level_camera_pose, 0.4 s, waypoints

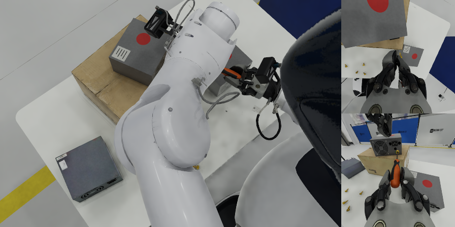R 176 873 460, -88 0 47, 47 6 88, 24. L 36 803 506, -20 88 42, 57 -25 78, 0. Camera 1082, 0 93 36, 100 0 0
R544718365412500547547506588024 L509701377480588542557475578000

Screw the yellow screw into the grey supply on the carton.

R538714373411503545544482588000 L501701383481588543557474578000
